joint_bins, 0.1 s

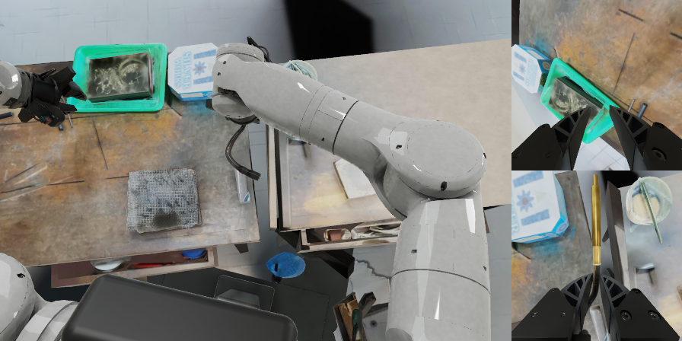R joints -17 -84 -10 -72 149 23 -69, 430 70 86, 18 2 -98, 11 -99 0, 10. L joints 37 -1 -9 -94 24 -26 -35, 379 441 106, 32 -16 -94, -71 61 -34, 39. Camera 109 -31 874, 26 6 -96, 23 -97 0

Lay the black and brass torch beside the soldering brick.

124 119 127 140 127 124 131 0 128 128 128 128 128 128 128 113
